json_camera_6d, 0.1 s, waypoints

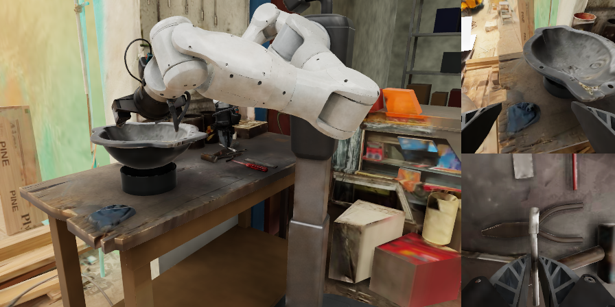R -19 -34 1403, 8 97 21, -70 21 -68, 6. L -200 -67 754, -46 35 81, 83 -16 54, 80. Camera 416, 0 -96 -29
{"right": {"position": [-0.019, -0.034, 1.403], "rotation": [0.710, 0.092, -0.698, -0.699, 0.212, -0.683], "gripper": 0.006}, "left": {"position": [-0.200, -0.067, 0.754], "rotation": [-0.322, -0.921, 0.218, 0.827, -0.161, 0.538], "gripper": 0.080}}

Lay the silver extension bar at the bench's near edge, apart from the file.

{"right": {"position": [-0.020, -0.054, 1.396], "rotation": [0.717, 0.097, -0.690, -0.693, 0.206, -0.691], "gripper": 0.000}, "left": {"position": [-0.200, -0.067, 0.754], "rotation": [-0.322, -0.921, 0.218, 0.827, -0.161, 0.538], "gripper": 0.080}}
